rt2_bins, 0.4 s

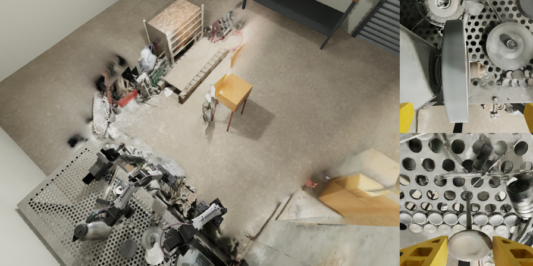R 341 -231 108, -7 -2 -100, 4 -100 2, 36. L 273 170 312, 47 -2 -88, -3 -100 0, 94. Camera 78 199 1639, -31 -25 -92, -63 78 0

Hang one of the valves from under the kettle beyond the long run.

0 125 125 121 127 129 128 255 128 128 128 128 128 128 0
